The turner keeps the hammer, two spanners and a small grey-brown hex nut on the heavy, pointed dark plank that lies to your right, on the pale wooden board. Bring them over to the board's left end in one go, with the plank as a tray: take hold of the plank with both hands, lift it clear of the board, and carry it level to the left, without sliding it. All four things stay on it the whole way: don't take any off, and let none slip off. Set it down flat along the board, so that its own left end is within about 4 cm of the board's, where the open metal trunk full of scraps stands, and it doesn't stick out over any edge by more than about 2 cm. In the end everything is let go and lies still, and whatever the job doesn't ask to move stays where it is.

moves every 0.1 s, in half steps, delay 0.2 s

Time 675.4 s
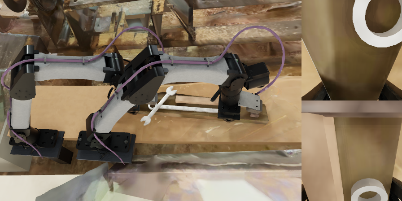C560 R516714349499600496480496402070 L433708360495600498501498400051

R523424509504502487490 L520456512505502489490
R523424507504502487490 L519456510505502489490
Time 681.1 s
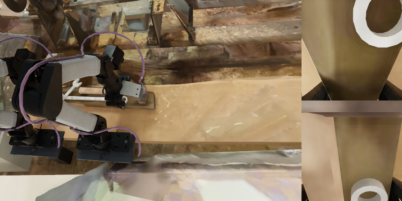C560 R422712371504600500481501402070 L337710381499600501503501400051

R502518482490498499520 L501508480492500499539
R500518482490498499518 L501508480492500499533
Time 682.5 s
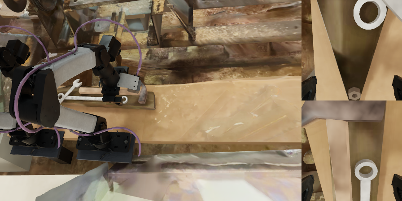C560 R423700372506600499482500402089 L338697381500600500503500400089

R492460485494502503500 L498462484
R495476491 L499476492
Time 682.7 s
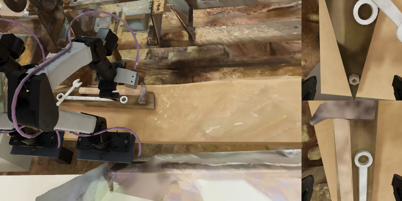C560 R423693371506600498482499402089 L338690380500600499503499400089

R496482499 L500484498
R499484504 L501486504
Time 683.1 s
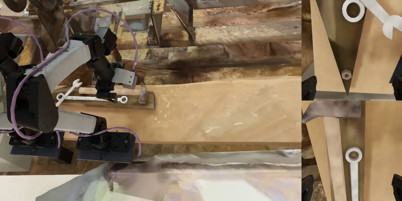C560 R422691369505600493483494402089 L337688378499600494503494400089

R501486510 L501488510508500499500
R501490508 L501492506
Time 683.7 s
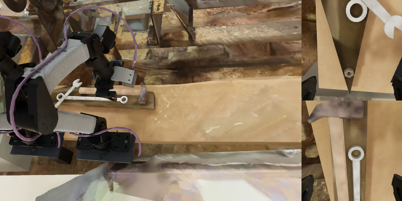C560 R422689370505600495482496402089 L338686379500600497503498400089

hold
hold
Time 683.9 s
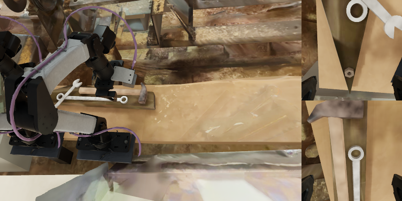C560 R422689370505600495482496402089 L338686379500600498503498400089

hold
hold
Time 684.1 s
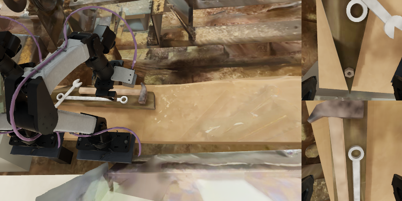C560 R422689370505600495483496402089 L338686379500600498503498400089

hold
hold
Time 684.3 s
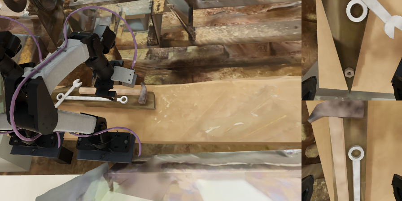C560 R422689370505600495483496402089 L338686379500600498503498400089

hold
hold
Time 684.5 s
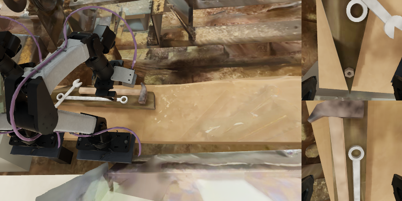C560 R422689370505600495483496402089 L338686379500600498503498400089

hold
hold
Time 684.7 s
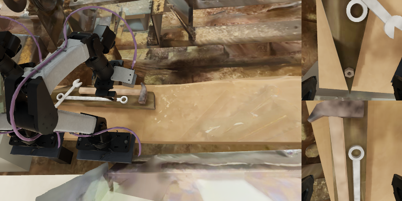C560 R422689370505600495482496402089 L338686379500600498503498400089

done
